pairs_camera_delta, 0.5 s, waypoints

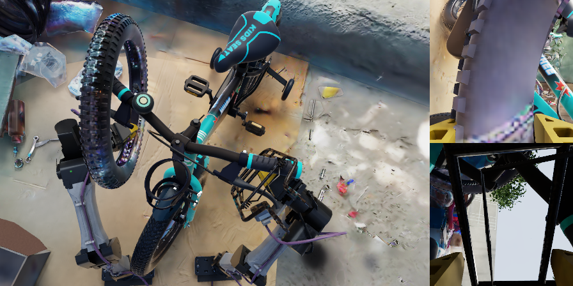R 105 57 674, -77 -63 -10, 6 8 -99, 62. L -253 -38 919, 82 -40 42, 32 -29 -90, 46. Camera 1309, 13 -27 -95

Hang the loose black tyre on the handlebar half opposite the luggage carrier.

R: position x=+5 y=-7 z=+0 rotation rx=-2.2 ry=-3.2 rz=-0.2 grip=-41 | L: position x=-1 y=-3 z=+4 rotation rx=+0.7 ry=+0.1 rz=+0.6 grip=-46
